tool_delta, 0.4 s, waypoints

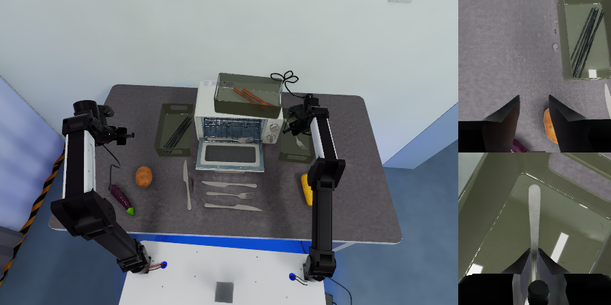R 325 912 679, -14 92 37, 94 0 35, 8. L -391 735 503, 2 88 47, 100 0 -4, 34. Camera 939, 2 85 52, 100 -2 0

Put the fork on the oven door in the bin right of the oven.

R500500502500500500492 L500499500501500500501
